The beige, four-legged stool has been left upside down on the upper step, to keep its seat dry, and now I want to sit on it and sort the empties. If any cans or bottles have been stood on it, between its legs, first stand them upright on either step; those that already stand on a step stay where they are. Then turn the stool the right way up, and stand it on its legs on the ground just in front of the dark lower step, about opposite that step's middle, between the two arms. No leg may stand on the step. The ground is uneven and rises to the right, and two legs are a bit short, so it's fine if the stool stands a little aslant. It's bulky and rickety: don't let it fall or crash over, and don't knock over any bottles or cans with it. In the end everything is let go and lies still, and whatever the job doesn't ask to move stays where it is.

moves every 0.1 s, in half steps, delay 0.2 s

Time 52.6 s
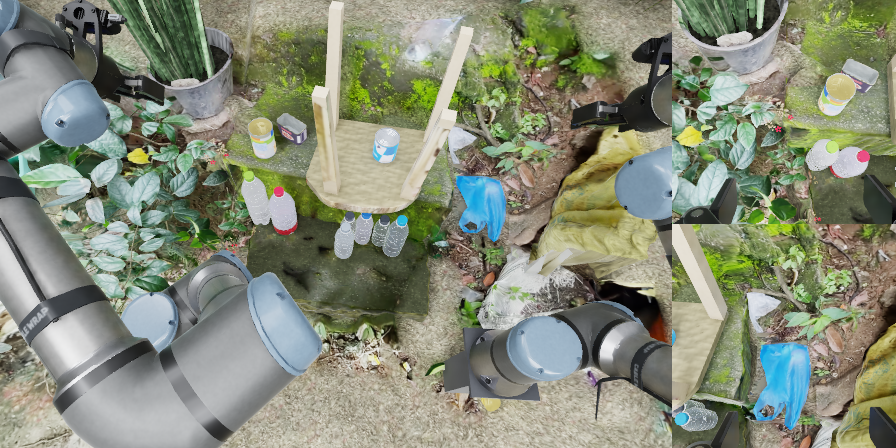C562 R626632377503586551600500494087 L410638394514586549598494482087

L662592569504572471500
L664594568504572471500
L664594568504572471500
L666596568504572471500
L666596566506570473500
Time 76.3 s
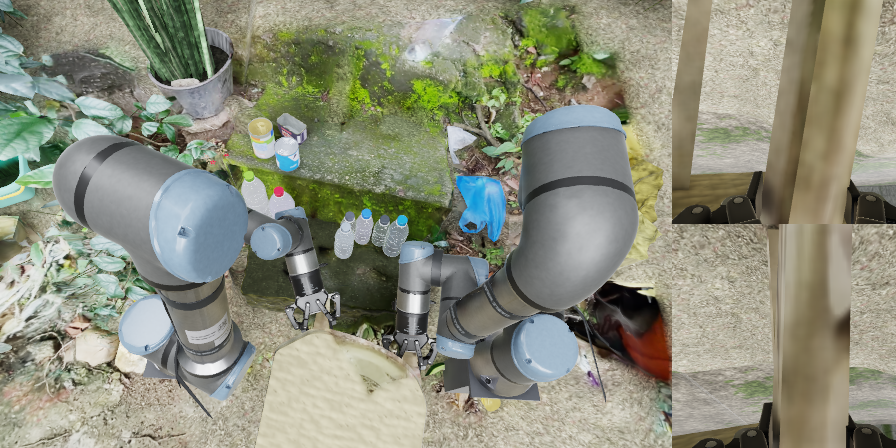C562 R549743275499561421599491492044 L496738296526552419596498529054

hold
hold
hold
hold
hold
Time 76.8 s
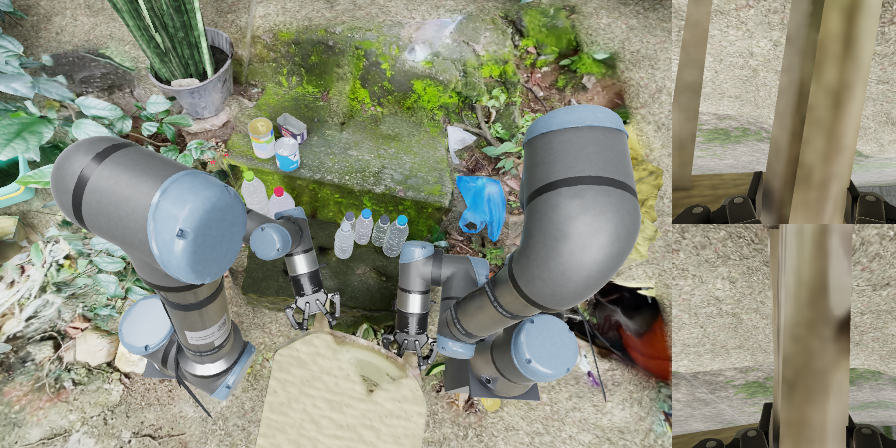C562 R549742275499561421599491492044 L496738296526553419596498529054

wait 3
R500498498 L502496500
R499494496 L502492498
R501482492498500500490 L503482493498500500490
R502472488496500501490 L502474490
R503466481492500501490 L504470483494500501490
R502462473488500502490 L503470477490500500490
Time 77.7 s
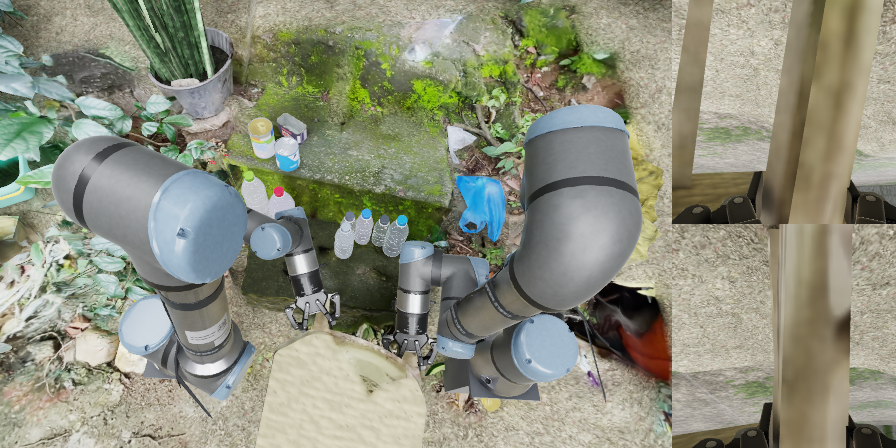C562 R549742275499561421599491492044 L496737296525552418596498529054

R499470466482500501490 L501482469484500500490
R496480458478502501490 L499492464480502501490
R487494455476502500490 L491510465476502500490
R481508456472504502490 L485524466474502500490
R470520464472504502490 L474540474472504500490
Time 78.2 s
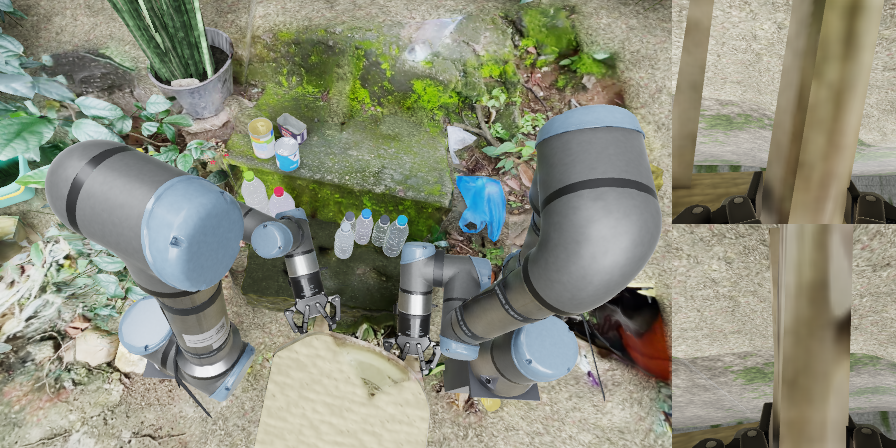C562 R549737270498555416599491492044 L496735292525546415596501528054

R461530471472504502490 L467550483472504502490
R452540479474506504490 L458556492474506504490
R445548484476508504490 L454560501476508504490
R439556487479512507490 L449560510481510507490
R434562490481514509490 L448560518483512509490
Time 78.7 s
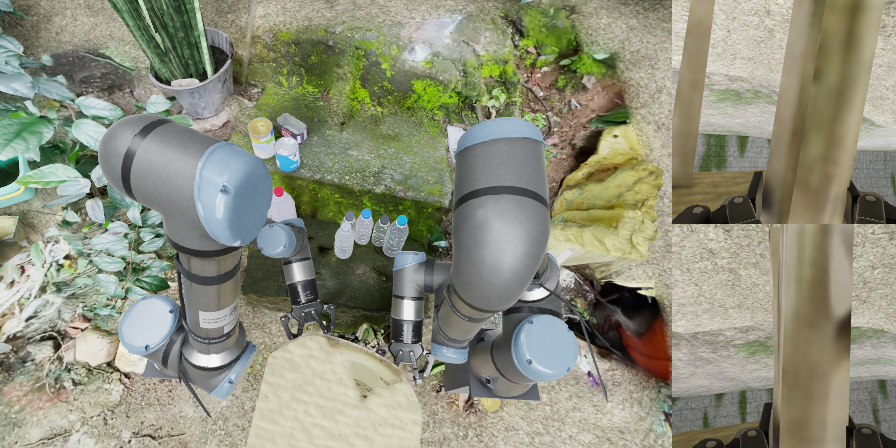C562 R544741266496543410599491491044 L492741288522534409597506525054

R436562491485516510490 L451556522485514508490
R438558493487516510490 L453550523487514510490
R451548495491512509490 L463540520491512507490
R461536496493510507490 L472530514493510507490
R475524498495506505490 L481520509497506505490
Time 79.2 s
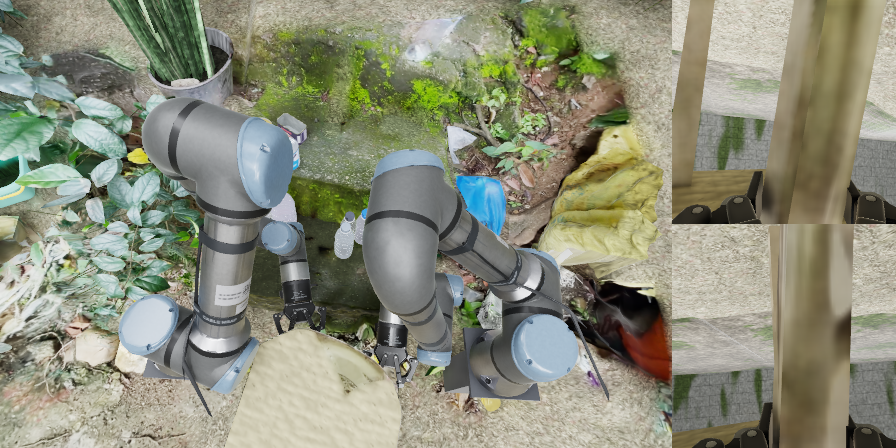C562 R534750265487535407599494484044 L484750291514527405598511518054

R486514498497504505490 L489512506
R492506499 L494506503
R496502499 L498504502
hold
hold
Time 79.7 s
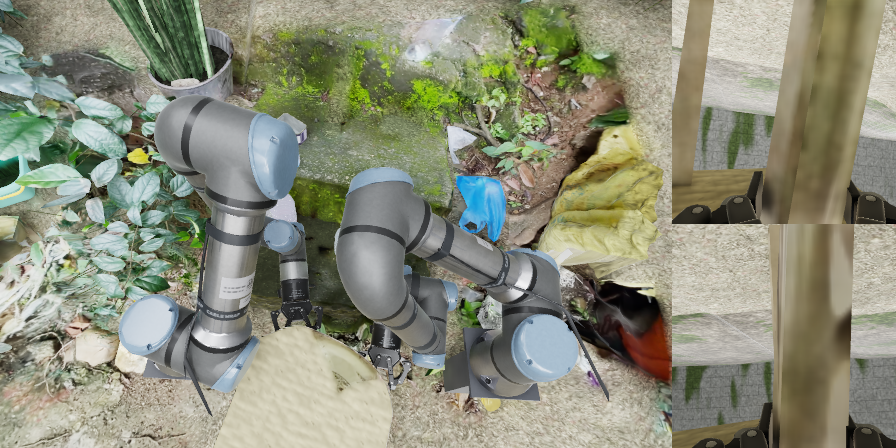C562 R531754264484533407598496482044 L482752292511526404598514515054

hold
hold
hold
hold
R500502500 L502504502
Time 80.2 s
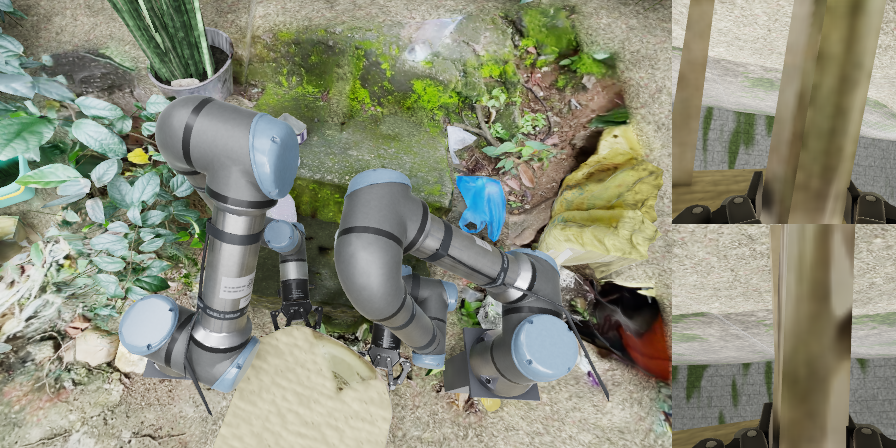C562 R531754264484533407598496481044 L482752292511526404598514515054

R502506502 L503508504498500500490
R505516507496500501490 L505518509496500503490
R506526511494500501490 L508526513
R508534515492500503490 L511534517494500503490
R511538517492500503490 L511538519492498503490
R511540519492500503490 L511542519492498503490
R511542519492500503490 L513542520492498503490
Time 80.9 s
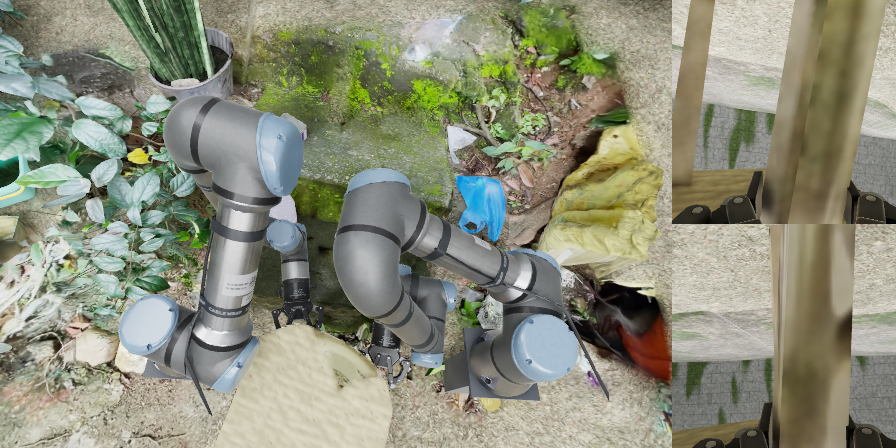C562 R532757266483531406598497482044 L482756294510524403598515514054

R511538519492500503490 L511540521494500503490
R511538519492500503490 L513538520494500503490
R511532519 L513534520
R511530519 L513530520
R511526519 L511526519
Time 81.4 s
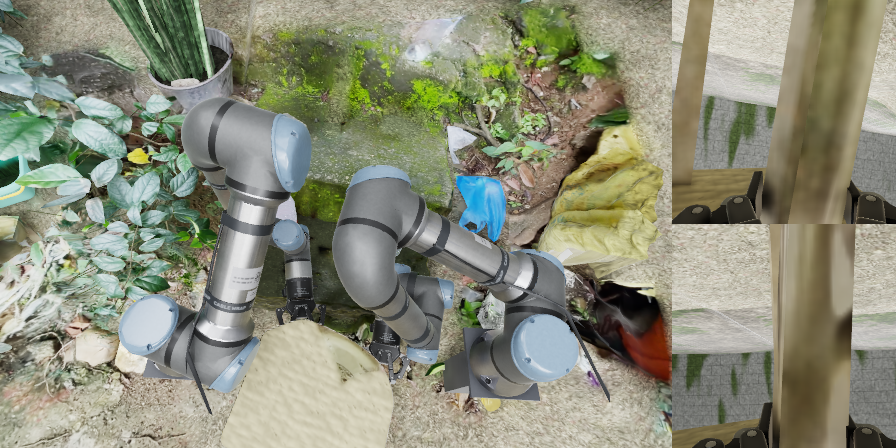C562 R533763269483527405598498482044 L484762297510521403598517514054

R511524519 L511524519
R511522517 L511522517
R511520517 L511520517
R510520515 L511518517
R510518515 L510516515
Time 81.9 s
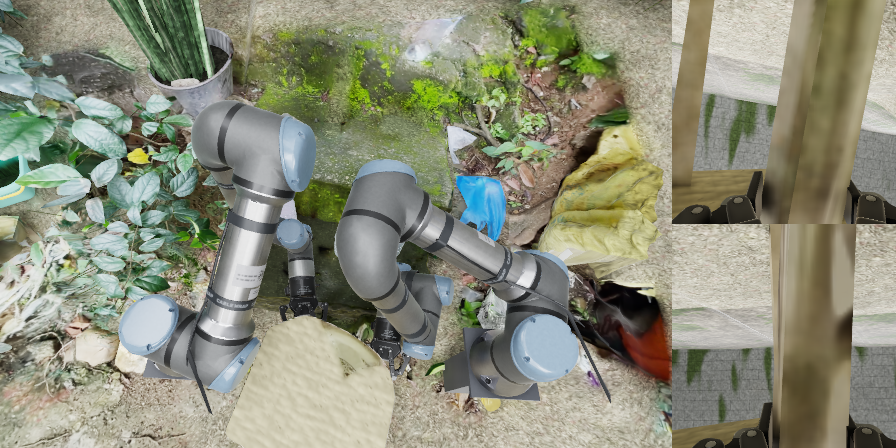C562 R535767271483526405598499482044 L485766300510520403597518514054

R510518515 L510516515
R510516515 L510514515
R510514513 L510512513
R508512511 L508510511
R507508507 L507506507
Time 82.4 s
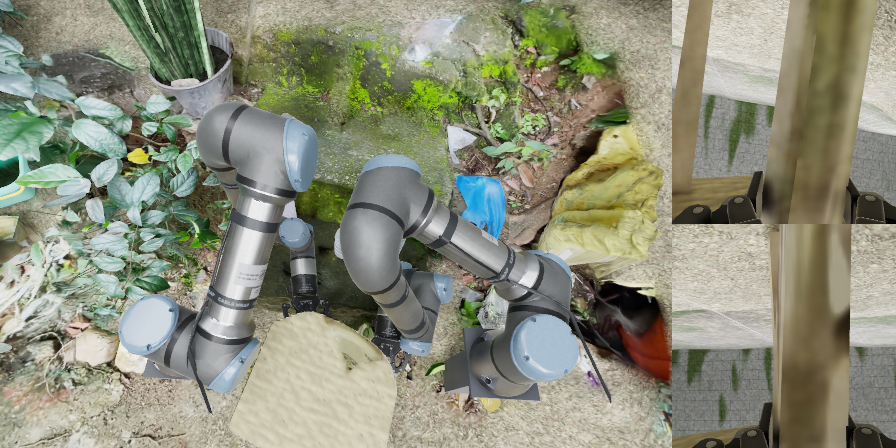C562 R536769273482526405598499482044 L486768302510520403597518514053

R505506505 L505504503
R505504503 L504500501
R502504502
R502502502
hold
